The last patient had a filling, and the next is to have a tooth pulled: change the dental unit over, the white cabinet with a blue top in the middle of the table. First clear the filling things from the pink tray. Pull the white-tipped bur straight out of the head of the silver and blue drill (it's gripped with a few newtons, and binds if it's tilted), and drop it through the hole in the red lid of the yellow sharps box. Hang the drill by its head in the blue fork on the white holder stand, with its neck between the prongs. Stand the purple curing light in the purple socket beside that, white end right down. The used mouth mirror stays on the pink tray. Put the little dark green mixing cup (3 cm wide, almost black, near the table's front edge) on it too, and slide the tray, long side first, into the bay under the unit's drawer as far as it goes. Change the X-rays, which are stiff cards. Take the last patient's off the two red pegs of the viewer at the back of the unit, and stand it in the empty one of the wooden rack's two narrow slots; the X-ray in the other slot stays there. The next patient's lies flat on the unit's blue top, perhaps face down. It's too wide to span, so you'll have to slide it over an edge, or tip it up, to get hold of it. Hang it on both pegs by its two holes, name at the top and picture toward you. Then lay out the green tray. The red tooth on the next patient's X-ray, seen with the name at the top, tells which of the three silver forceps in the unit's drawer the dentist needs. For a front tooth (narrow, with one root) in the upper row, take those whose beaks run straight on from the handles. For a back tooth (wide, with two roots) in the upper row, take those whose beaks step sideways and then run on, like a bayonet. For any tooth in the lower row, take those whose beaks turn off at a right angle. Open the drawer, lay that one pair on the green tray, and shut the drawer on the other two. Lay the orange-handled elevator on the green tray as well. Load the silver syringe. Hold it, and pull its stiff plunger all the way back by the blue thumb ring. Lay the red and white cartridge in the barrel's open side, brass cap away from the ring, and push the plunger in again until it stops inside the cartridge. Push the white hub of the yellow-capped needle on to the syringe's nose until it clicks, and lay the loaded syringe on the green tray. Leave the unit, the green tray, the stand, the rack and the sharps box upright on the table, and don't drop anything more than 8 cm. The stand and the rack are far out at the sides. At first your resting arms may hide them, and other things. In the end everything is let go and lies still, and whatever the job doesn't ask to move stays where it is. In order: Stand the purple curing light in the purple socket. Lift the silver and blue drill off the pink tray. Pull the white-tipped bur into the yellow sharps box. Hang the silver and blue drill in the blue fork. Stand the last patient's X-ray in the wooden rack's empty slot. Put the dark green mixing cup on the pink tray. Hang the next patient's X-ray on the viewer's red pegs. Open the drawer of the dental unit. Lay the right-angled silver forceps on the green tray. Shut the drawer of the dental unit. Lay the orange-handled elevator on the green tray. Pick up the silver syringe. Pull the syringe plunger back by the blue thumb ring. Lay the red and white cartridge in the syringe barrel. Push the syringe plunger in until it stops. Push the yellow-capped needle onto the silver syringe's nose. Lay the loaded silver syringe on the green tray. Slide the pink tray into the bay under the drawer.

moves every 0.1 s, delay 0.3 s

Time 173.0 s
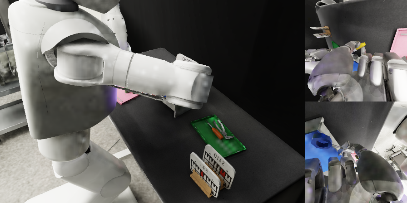C539 R507678474488599500467496406015e521592378 L479678483500581442530556578009e442560531

L498500501
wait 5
L496501502
L492501503
L495500501
hold
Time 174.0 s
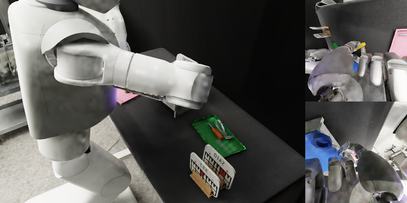C539 R507678474488599500467496406015e521592378 L477679484500581442530556577009e442560531

hold
hold
L502499500
L503499499
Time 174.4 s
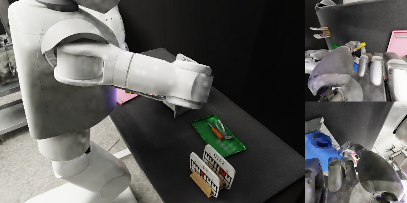C539 R507678474488599500467496406015e521592378 L476679484500581442530556578009e441560532

L503500499
L502501499
L502501499
L502500499
L502500499
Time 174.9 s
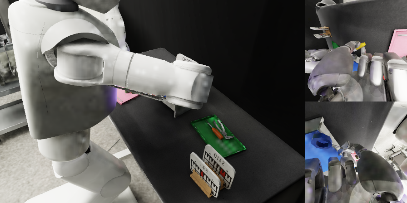C539 R507678474488599500467496406015e521592378 L477679484500581442530555577009e441560532

L503500499
L502500499
L502500499
L503500499
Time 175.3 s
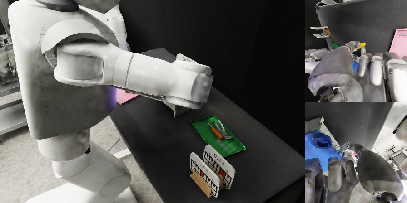C539 R507678474488599500467496406015e521592378 L478679483500581442530555577009e442560531

hold
L501501499
L502501499
L502500499
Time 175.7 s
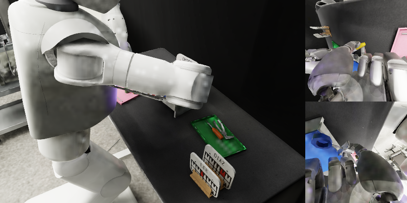C539 R507678474488599501467496406015e521592378 L479678483500581442530555577009e442561531

L502499499
L502499499
L503499499
L503499499
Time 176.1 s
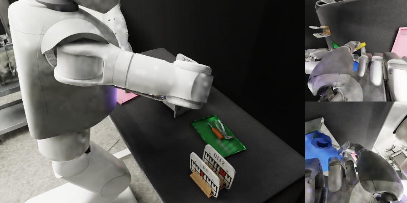C539 R507678474488599500467496406015e521592378 L480679483500581442530556578009e443561531

L503499499
L504499499
L504499498
L503499498
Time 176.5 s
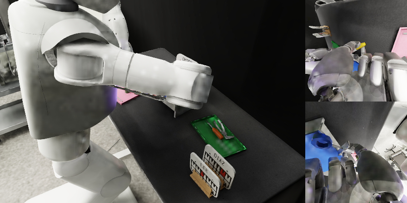C539 R507678474488599500467496406015e521592378 L480679483499581442529556578009e443561530

L500500500500500500495
R498500501
R498500501
hold
L502499500
L504499500
L505499499
R498499501 L505499499
R498499501 L505499499
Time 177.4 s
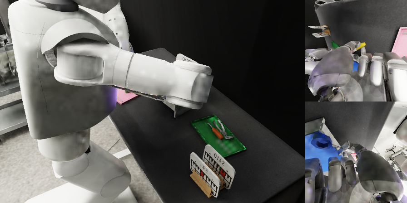C539 R508678474488599500467496406015e521592378 L480679483499582442529556578009e443561530

R497500501 L505498499
R496500500 L505498499
R496499500 L506498498
R496499501 L505498498
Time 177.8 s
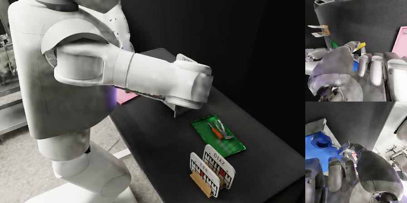C539 R508678474489599500466496406015e521592378 L481679483498582442528556578009e443561530

R496500501 L504498499
R495500501 L504498499
R495500501 L504498499
R495500501 L504498499
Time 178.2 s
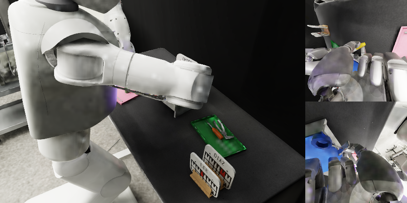C539 R508678474489599500466496406015e521592378 L481679483498582442528556578009e444561530

R495500501 L504498499
R495500501 L504498499
R495500501 L504498499
R496499501 L504498499
R496499501 L504498499
R495500501 L504498499
R495500501 L504499499
R495500501 L502499499
R495500501 L500499499
R496499501 L499498499
R496499501 L498499500
R497500501 L499499500
L498499500
hold
L499500500
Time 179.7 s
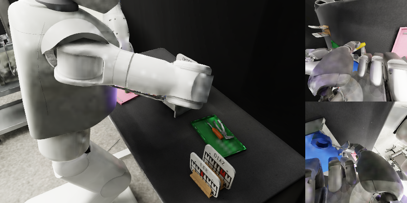C539 R508678474488599500467496406015e521592378 L480679483499582442529556578009e443560530

hold
L499500499
hold
hold
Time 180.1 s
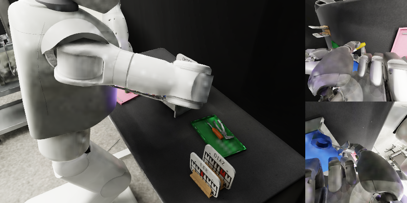C539 R507678474488599500467496406015e521592378 L480679483499582442529556578009e443560530

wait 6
L500500501
L501501502
L500501502
L499501502
L499501502
